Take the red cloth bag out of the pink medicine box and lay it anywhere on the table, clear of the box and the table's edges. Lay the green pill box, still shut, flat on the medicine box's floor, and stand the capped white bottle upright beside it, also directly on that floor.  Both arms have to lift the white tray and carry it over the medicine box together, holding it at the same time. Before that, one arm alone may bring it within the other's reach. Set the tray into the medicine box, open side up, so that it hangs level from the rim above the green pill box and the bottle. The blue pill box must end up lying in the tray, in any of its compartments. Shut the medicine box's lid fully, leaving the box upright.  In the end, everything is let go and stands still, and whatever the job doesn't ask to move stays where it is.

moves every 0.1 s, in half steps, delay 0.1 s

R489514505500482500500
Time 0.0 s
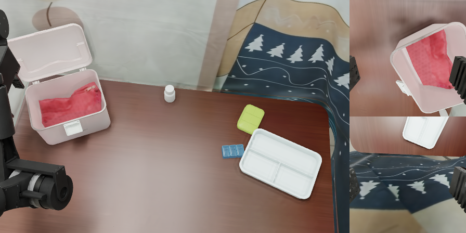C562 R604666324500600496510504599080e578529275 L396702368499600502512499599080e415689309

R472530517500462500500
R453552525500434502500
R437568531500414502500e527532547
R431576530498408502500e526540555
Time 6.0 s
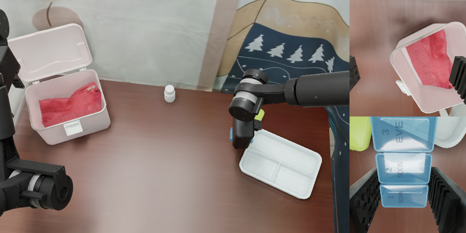C562 R546734358501600500492500400037e595601322 L396702368499600502512499599080e415689309

hold
hold
R522506502500512500490e504492500
R576520510498540500490e508476497
R619522521500560498490e511466495
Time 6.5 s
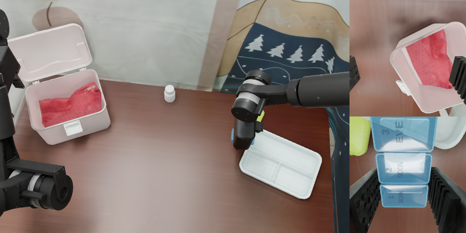C562 R549736357500600499483499402037e596601322 L396702368499600502512499599080e415689309

R605512524504548498490e509470495
R552502514502518498490e504486498
R515498504
hold
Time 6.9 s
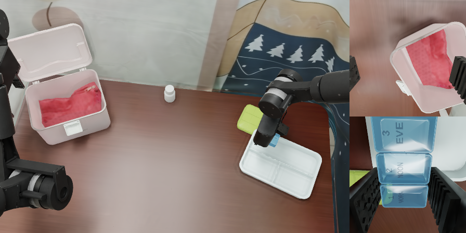C562 R566739361501600499457500410037e598596321 L396702368499600502512499599080e415689309

hold
hold
R502520502
R504540504500502500490
R506546499
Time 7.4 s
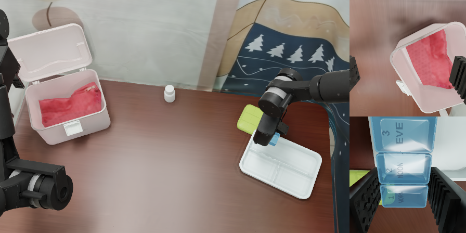C562 R566742362500600499456500410037e597599322 L396702368499600502512499599080e415689309

R504544498
R502538498
R500534498
R500530498
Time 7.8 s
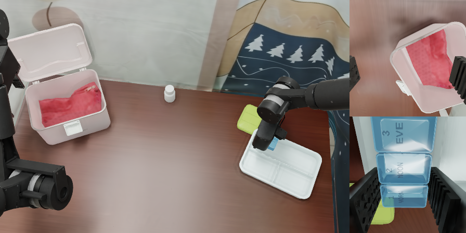C562 R567750362500600499456500410037e597606323 L396702368499600502512499599080e415689309

R500528498e510532501
R500516498500500500514e510520501
R500506498500502500506
hold
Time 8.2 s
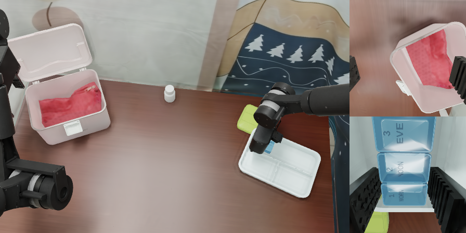C562 R566753361500600500456500410046e597610323 L396702368499600502512499599080e415689309

hold
hold
hold
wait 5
R502480500
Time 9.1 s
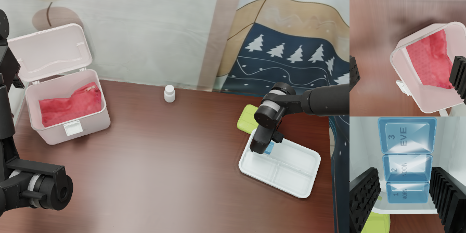C562 R566754361501600500456500410043e597609323 L396702368499600502512499599080e415689309

R500460500
R500438504
R500426504500498500500
R498448516502478502537
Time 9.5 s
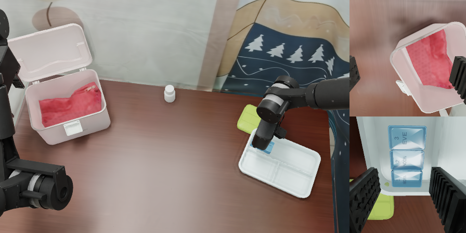C562 R566745362501600500457500410043e598604322 L396702368499600502512499599080e415689309

R497474525502460502537
R496500533500442500520
R491518541500424500500
R489526544500420502500
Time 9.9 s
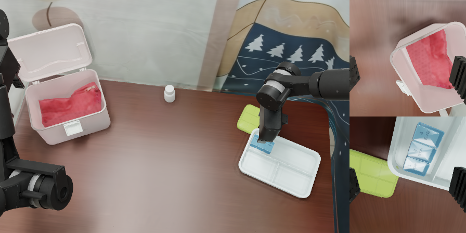C562 R565740368501600500502500400080e600604322 L396702368499600502512499599080e415689309

R489528544500420502500
R489528542498420500500
R488528540498418500500
R488526540500426502500
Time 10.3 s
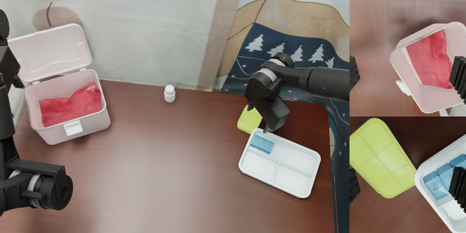C562 R565745377501600500556499417080e599615322 L396702368499600502512499599080e415689309

R488524536500434502500
R489518523500454500500
R492512515500472500500
R495506507500486500500
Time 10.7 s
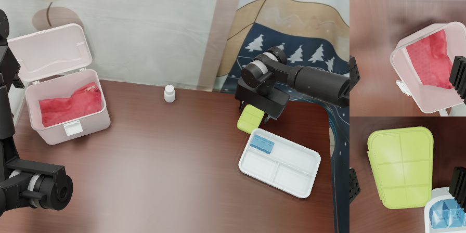C562 R563749384501600500587499451080e595624322 L396702368499600502512499599080e415689309

R498502502
hold
hold
R497514492500496500500
R492528485500492500500
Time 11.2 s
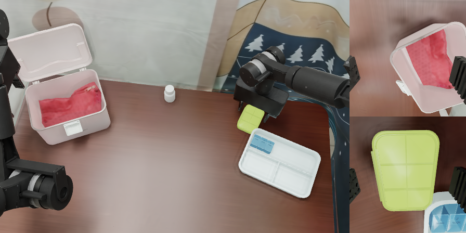C562 R563750384501600500588499452080e594626322 L396702368499600502512499599080e415689309

R494534487
R497534494
R500520498498500500460
R498506498498500500460
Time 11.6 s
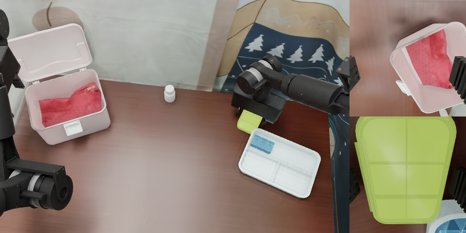C562 R562756383501600500589499455063e593630322 L396702368499600502512499599080e415689309

R498502498500500500460
R500502498500500500460
R500500500500500500460
hold
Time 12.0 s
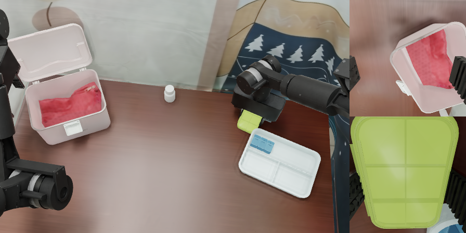C562 R562756383502600500589499455063e592631322 L396702368499600502512499599080e415689309

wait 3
R493500507
R485500514
R479498514
R477496515
R485468510
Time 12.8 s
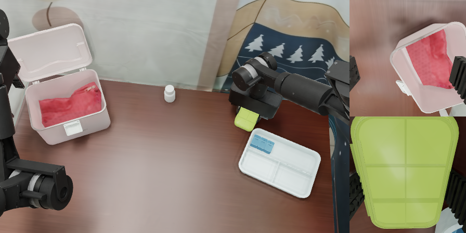C562 R559756386502600500589498455063e589631322 L396702368499600502512499599080e415689309

R492440503
R492430497e535440508
R483430492502504500490e531440505
R446458468500510502490
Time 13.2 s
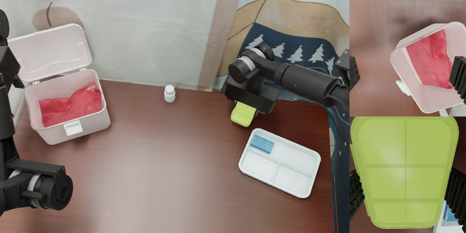C562 R554744384501600500589499454063e589624322 L396702368499600502512499599080e415689309

R420486449500512500490
R404498436500514500490
R394500431500514500490
R392500430500514500490
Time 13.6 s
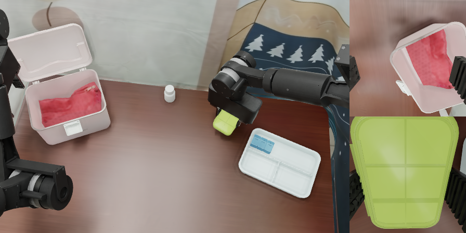C562 R536742372501600499581499442063e585618323 L396702368499600502512499599080e415689309

R391500428500514500490e451504495
R389500426500514500490e449514494
R389502428500516500490
R400508431500514500490
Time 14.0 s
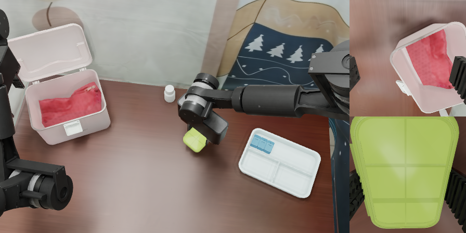C562 R514742358501600500572500431063e574619322 L396702368499600502512499599080e415689309

R409512440500510500490
R443532462e475558491
R470550479500500502490e497578490
R488550485
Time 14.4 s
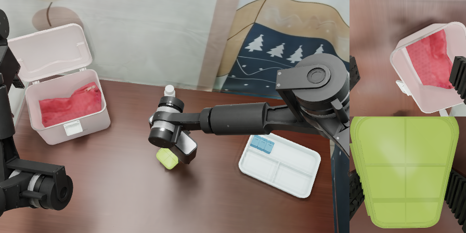C562 R500748349501600501570500429063e565626319 L396702368499600502512499599080e415689309

R499540492
R500534496
R500530500e507550491
R500518498498500500515e509540493
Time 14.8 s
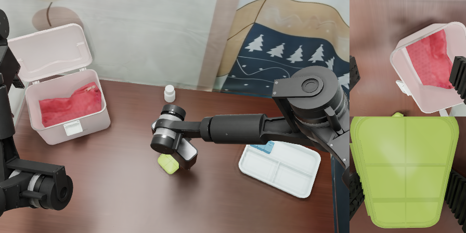C562 R500755349501600502570500429063e565634318 L396702368499600502512499599080e415689309

R495508491496502502515
R500500500500502500510
hold
hold
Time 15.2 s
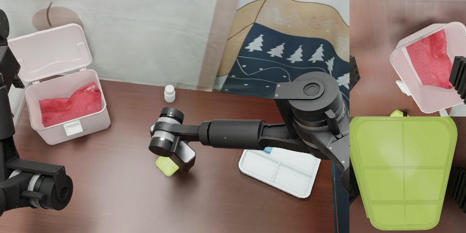C562 R500756348500600500569500428078e566637318 L396702368499600502512499599080e415689309

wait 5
R500474500
R500448500
R500406504
R502374504e538428518
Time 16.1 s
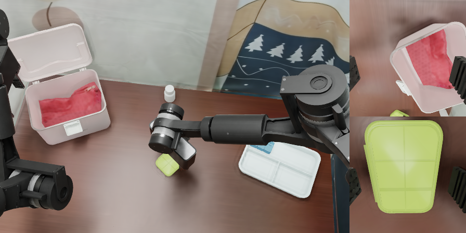C562 R500749348501600500569499428078e568632319 L396702368499600502512499599080e415689309

R501368510502498500467e540432514
R499376508500500502467
R499408506502500502483
R501438508
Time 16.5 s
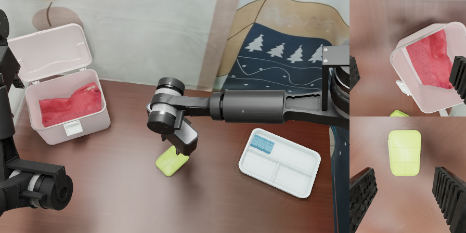C562 R500721348501600501569500428047e574617322 L396702368499600502512499599080e415689309

R500470504
R500492502e504506502
Re504512500
hold
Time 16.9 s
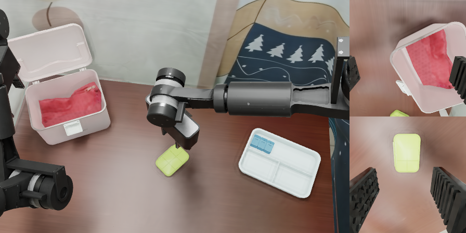C562 R500717348500600501570500428046e575614322 L396702368499600502512499599080e415689309

hold
hold
R504504498498502500500e500500500
R511516491496504500500e506494501
R524532483496508502500e514488502
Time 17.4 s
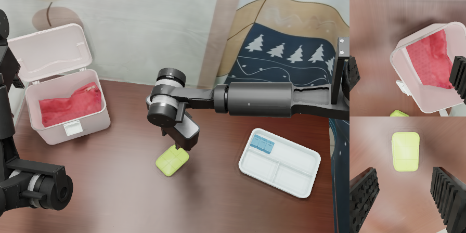C562 R500719347500600499568499427046e577613322 L396702368499600502512499599080e415689309

R540546477492514505500e523480504
R559556471491520505500e528472503
R579562469490526503500e532466502
R599562469488532501500e536462500
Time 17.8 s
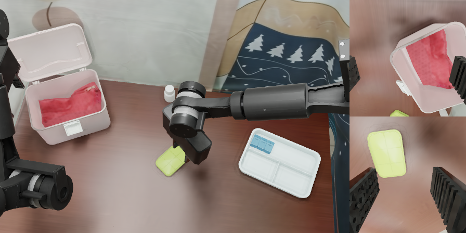C562 R509729341495600493559498419046e581609322 L396702368499600502512499599080e415689309

R616558475488540501500e538458500
R633552479488548501500e540454498
R648544490492552499500e540452496
R659532498498556496500e538452494
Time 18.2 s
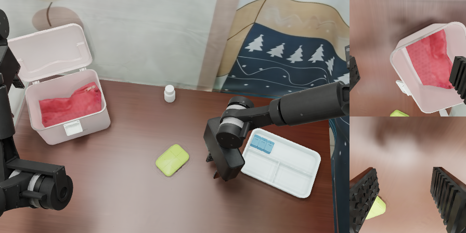C562 R536742335487598487524490403046e589599322 L396702368499600502512499599080e415689309

R664520506502560496500e535452492
R665508514504558496500e533454490
R659498521507556493500e527458491
R645490522509550493500e523464491
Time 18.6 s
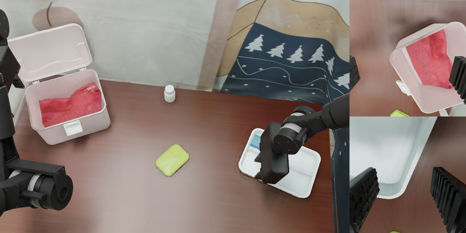C562 R565745337484599495484492402046e595591320 L396702368499600502512499599080e415689309

R623488521509540495500e519470492
R594488514509528495500e513478494
R555490508506516497500e508486495
R522496500e504494498
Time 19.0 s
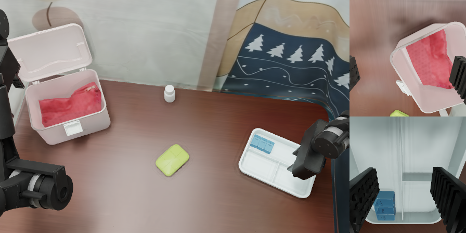C562 R588742340488599505458499409046e599585319 L396702368499600502512499599080e415689309

hold
hold
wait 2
L511504509500516500500
L520508518500534500500
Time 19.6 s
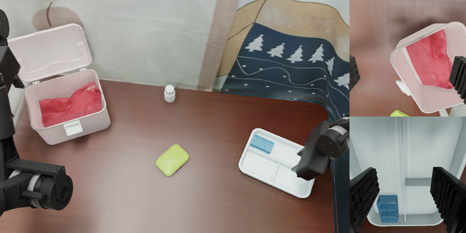C562 R589742340488599505456499410046e599585319 L397702369500600502514499599080e415689309

L531514527498554500500
L540516536498568502500e449506514
L542518538500572502500e441504517
L536520538500572504500
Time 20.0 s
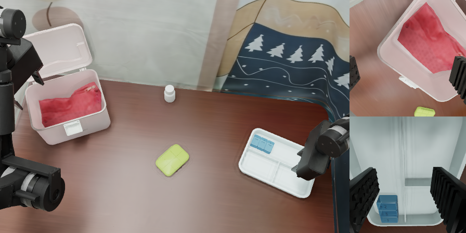C562 R589742340488599505456499410046e599585319 L405705375501600501555498584080e409689311

L536518536498568502500
L536516536498568502500
L525510527498550502500e460486523
L516506518498530502500e466488518
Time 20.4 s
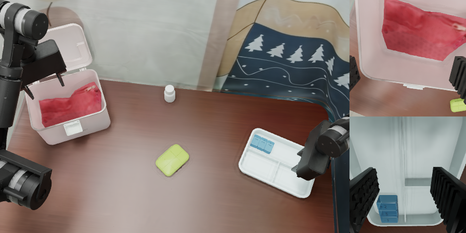C562 R589742340488599505456499410046e599585319 L414710383500600499591500542080e401688315

L503502512500514502500
hold
hold
hold
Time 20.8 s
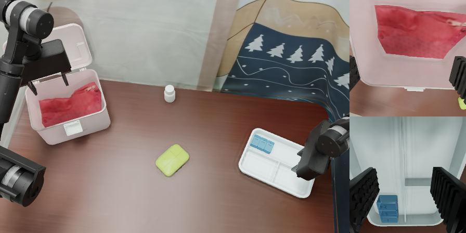C562 R589742340488599505456499410046e599585319 L415710384500600499593501537080e398687317

hold
L500524500500502500470
L502548498500502500470
L501586494500502500485
L501616494
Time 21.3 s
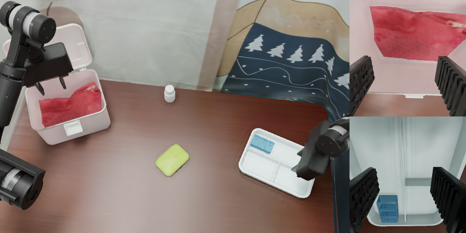C562 R589742340488599505456499410046e599585319 L416719385501600501594499535052e397690313

L499624492
L499620492
L497590492e479520476
L497562494e482512486
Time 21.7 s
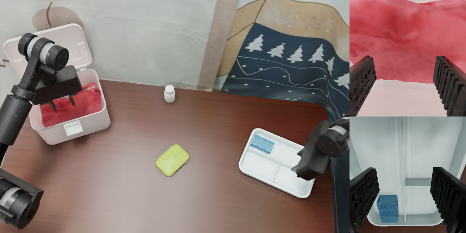C562 R589742340488599505456499410046e599585319 L416741385500600501594500535051e394696307

L496546496
L498536498
L498532498
L500530498
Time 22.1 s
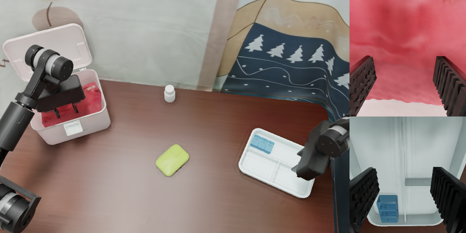C562 R589742340488599505456499410046e599585319 L416751385500600500594500534051e392698305

L500516498500500500460
L500504496500500500460
L500502498500500500466
L500502500498500500483
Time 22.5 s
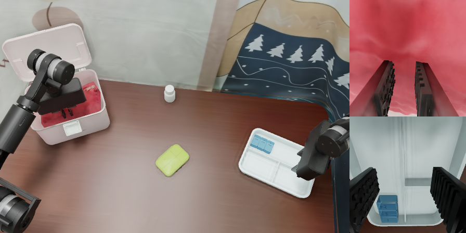C562 R589742340488599505456499410046e599585319 L415753384500600500594500535012e392698304

L500500500500500500493
L500500500500500500493
L500502498500500500493
hold
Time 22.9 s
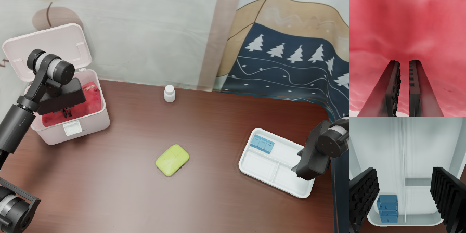C562 R589742340488599505456499410046e599585319 L415753384500600500594500535007e392698304

hold
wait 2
L500476500
L500452500
L500414504
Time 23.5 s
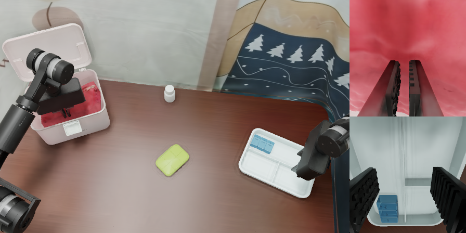C562 R589742340488599505456499410046e599585319 L415750383499600499594501534007e392697305

L500384504
L503370506
L503366506
L503366508
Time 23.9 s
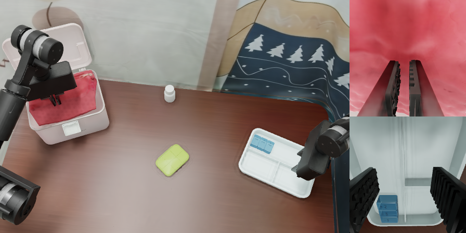C562 R589742340488599505456499410046e599585319 L413724383498600499594502534008e394692312

L503366508
L508384499502506500493
L511404491500510500493
L523448453496528500493
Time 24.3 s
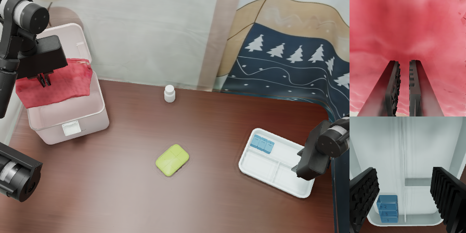C562 R589742340488599505456499410046e599585319 L414700382498600498595502532008e397685319

L538484421494546501493e500518484
L545508396490558501493e498536468
L545518384488564501493
L549526382488564501493
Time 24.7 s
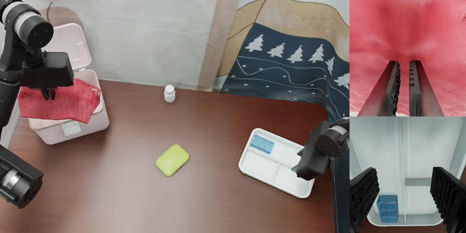C562 R589742340488599505456499410046e599585319 L423698362495600492599504490008e399688316

L551526382490564501493
L548544386490556501493
L544562392490550501493e607564375
L536590407492534501493
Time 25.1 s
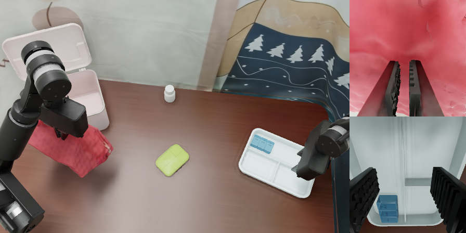C562 R589742340488599505456499410046e599585319 L431705342489599489588504453008e403696305

L546610408492518497493e540562367
L528620426494510499493
L518620448
L508600461
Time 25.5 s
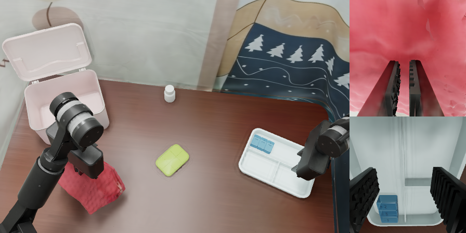C562 R589742340488599505456499410046e599585319 L440730326490599487580500440008e410709280

L503578472e452520467
L500566482e452514483
L495560492
L498550496
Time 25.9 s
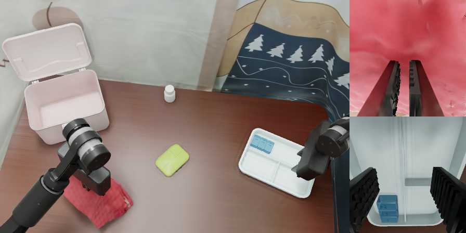C562 R589742340488599505456499410046e599585319 L441744322490599487580500440008e402713272

L498542496
L498522498498500500540
L498506498498500500540e487500506
L500500500500498500530e489500507
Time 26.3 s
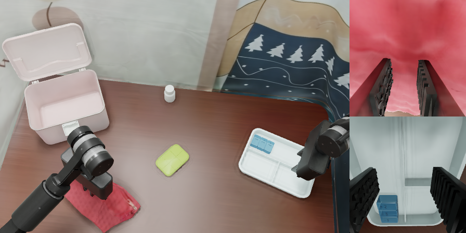C562 R589742340488599505456499410046e599585319 L441750321490598486580500441030e400713271

L498500502502500500509
hold
hold
hold
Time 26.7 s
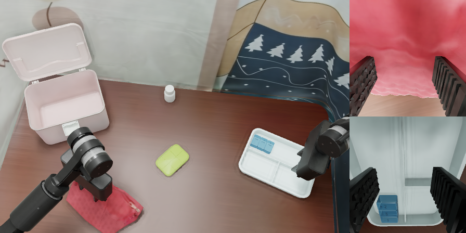C562 R589742340488599505456499410046e599585319 L440751321489598486581500441049e398713271

hold
hold
hold
hold
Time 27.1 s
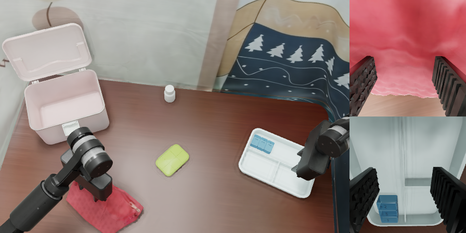C562 R589742340488599505456499410046e599585319 L440751321489598486580500441049e398713271

L498476500
L498450500
L513430507500500500530
L525416511502502498530
